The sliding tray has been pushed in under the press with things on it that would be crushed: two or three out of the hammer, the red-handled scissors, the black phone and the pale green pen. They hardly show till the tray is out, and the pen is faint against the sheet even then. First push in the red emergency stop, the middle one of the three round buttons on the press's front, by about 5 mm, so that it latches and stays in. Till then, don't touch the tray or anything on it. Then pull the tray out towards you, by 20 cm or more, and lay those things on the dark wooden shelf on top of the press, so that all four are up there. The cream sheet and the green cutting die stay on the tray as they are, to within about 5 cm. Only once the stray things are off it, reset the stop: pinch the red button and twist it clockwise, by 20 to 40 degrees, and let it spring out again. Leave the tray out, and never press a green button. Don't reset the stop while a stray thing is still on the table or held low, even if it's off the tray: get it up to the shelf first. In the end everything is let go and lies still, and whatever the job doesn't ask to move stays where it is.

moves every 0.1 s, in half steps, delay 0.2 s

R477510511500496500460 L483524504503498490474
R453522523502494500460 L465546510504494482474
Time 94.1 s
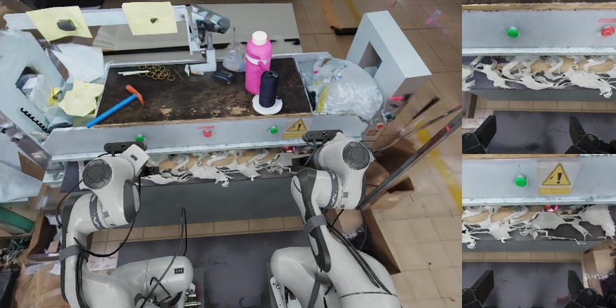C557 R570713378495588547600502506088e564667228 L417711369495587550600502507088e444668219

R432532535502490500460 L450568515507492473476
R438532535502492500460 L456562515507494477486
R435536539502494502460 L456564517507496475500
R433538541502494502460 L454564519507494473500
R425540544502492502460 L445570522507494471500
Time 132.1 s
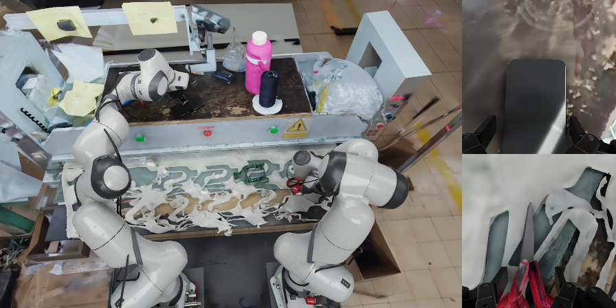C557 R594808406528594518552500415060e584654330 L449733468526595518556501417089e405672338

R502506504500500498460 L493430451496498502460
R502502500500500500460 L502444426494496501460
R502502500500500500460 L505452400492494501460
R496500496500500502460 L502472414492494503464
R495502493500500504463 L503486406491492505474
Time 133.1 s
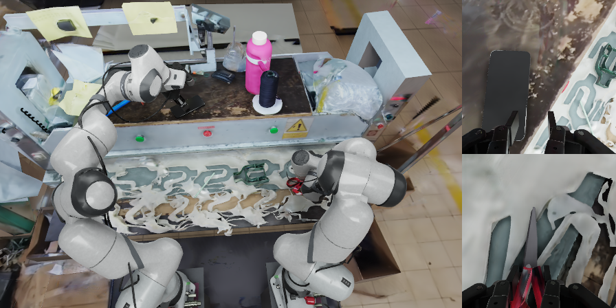C557 R595809407530593518552500415033e583654331 L449717450525595518559500419040e401660321

R493502493 L514514393494488503500
R493502493 L510514411494488503500
R493472493 L510524411493488505500
R491444493 L514532411493486505500
R491416493 L519536402494486503500
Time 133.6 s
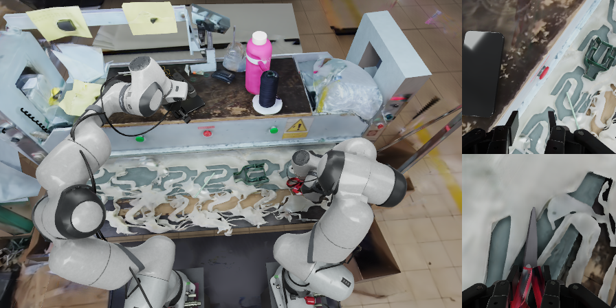C557 R595809407530594519552500415033e583654330 L451717434522596518563500422040e400653307

R501412494 L515532419496488502500
R496398496501494492490 L512544425496488502500
R489392493501492492490 L512554427496486502500
R481388490499490492490 L517564421496486502500
R487404487499492490490 L516552433498490502500
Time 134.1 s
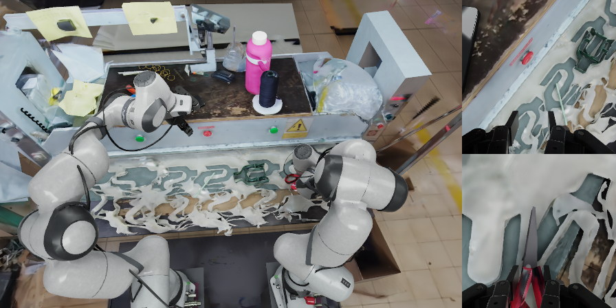C557 R591800408525595518551502414033e579650325 L453722420519597517567500426040e399650296

R480410484499492488490 L517560441498490500500
R470414483497490488490 L516568445498490500500
R457414485497488490490 L516582445496488500500
R465426486497490490490 L513566453496490500500
R461424488497490488490 L512572461496490500500
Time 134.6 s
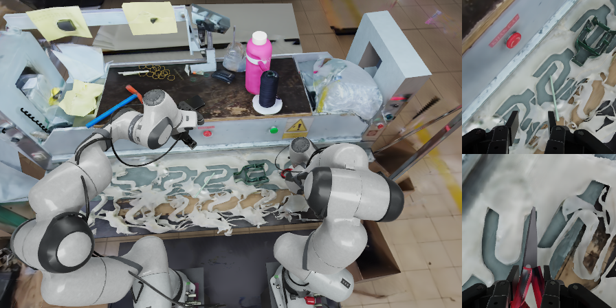C557 R584787409524595520555504416033e570644315 L455733411515597517572501431040e399649290

R457422487497490490490 L512576469498490500500
R447416490497488490490 L509590471498488500500
R459426489499490490490 L504578478498490502500e527486507
R455424489499490490490 L502584480496490504500e541482515
R453424489499490490490 L504588484496490504500
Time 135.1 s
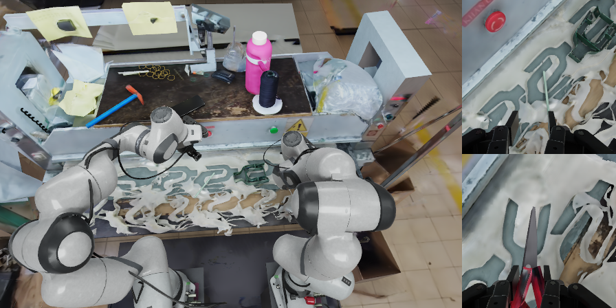C557 R573777410523595521559503419033e561641306 L458746405515597517575499434040e399649290

R445420490497488492490 L504598484496488504500
R455430491497490492490 L506584487496488504500
R453424493499490492490 L508582485496488504500
R448420498499490494490 L510582487496488504500
R437414501499488494490 L511590487494488503500
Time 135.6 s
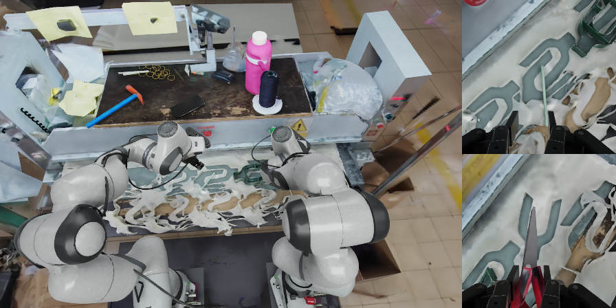C557 R563768409524594523563503422033e554640297 L459761402513598517578500437040e405647293

R450426500497490494490 L507572489496490504500
R446424500497490494490 L505568492496490504500
R442422499496488496490 L502566498498490504500
R434416501496488496490 L502572498498490504500e581494547
R448428498498490496490 L500556498498494504500
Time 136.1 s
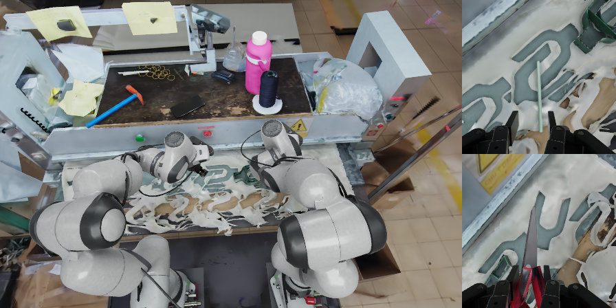C557 R553758410524594524567502426033e551640290 L461774400513598516580499440040e414645300

R444426498498490496490 L498550498497496506500
R440424497496488496490 L496546502499496506500
R432416498496488496490 L498550502
R444428498496490496490 L498538502
R442426498496490496490 L500532502
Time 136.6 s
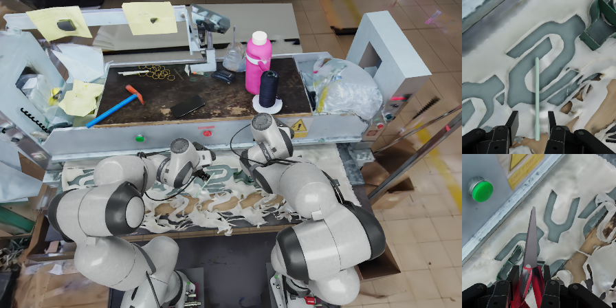C557 R543748411523594525571502429033e550640286 L462785400511598515582500443040e422645307

R438424495496488498490 L502530504
R430418496496488498490 L504532504
R442428496496490498490 L508526505
R440426495496488498490 L509528505496496496500
R436424495496488498490 L511530509496496496500
